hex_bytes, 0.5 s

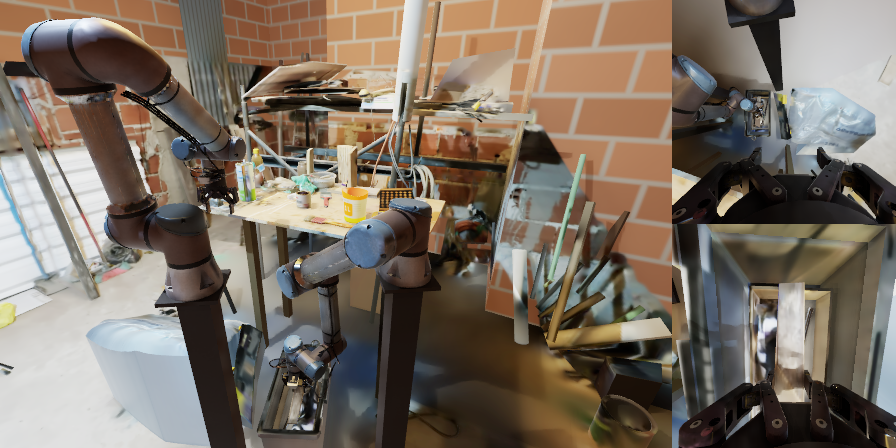R -174 1258 1046, 2 99 14, -100 0 9, 47. L -445 441 1147, 0 100 0, -100 0 10, 87. Camera 1443, 0 39 92, 100 1 0

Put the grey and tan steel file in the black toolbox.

8058008FE7ED859804EA280080080080080080002A
